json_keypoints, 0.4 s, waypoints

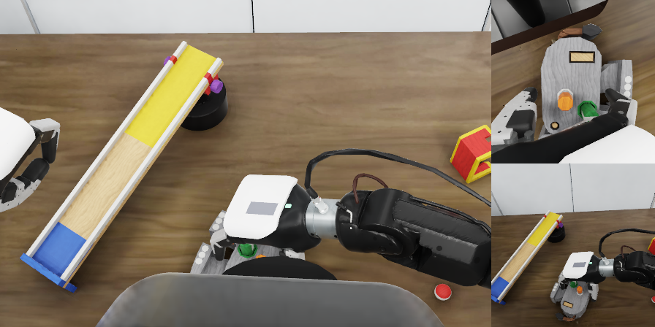R 335 31 47, -22 17 -96, 39 92 7, 93, tips -5 80 187, -4 193 181, -14 122 115, -33 124 111, -52 127 109. L 374 254 258, 41 -24 -88, 75 -45 48, 0, tips 8 139 169, 7 154 171, 17 123 114, 36 124 110, 55 127 108. Camera -5 -6 864, 52 5 -85, 0 -100 -6
{"right": {"points": [361.1, 10.5, 161.8, 312.7, -20.9, 42.4, 356.4, 82.9, 50.8], "thumb": [-5.0, 80.4, 186.7], "index": [-4.1, 193.1, 181.0], "middle": [-14.1, 122.2, 114.7], "ring": [-33.3, 124.1, 111.3], "little": [-52.2, 127.4, 108.8]}, "left": {"points": [324.8, 282.9, 363.8, 381.3, 249.2, 263.0, 366.2, 258.2, 253.5], "thumb": [8.4, 139.2, 168.7], "index": [6.8, 154.3, 171.3], "middle": [17.2, 123.4, 114.3], "ring": [35.6, 123.9, 110.3], "little": [54.9, 127.1, 107.5]}}

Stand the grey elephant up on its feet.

{"right": {"points": [361.5, 10.2, 162.5, 315.2, -15.4, 43.4, 354.6, 77.8, 51.3], "thumb": [-5.2, 85.0, 187.1], "index": [-4.3, 188.7, 181.4]}, "left": {"points": [324.8, 283.0, 363.8, 381.3, 249.1, 263.0, 366.2, 258.1, 253.5], "thumb": [8.4, 138.8, 169.0], "index": [6.7, 153.6, 170.9], "middle": [17.1, 123.4, 114.3]}}
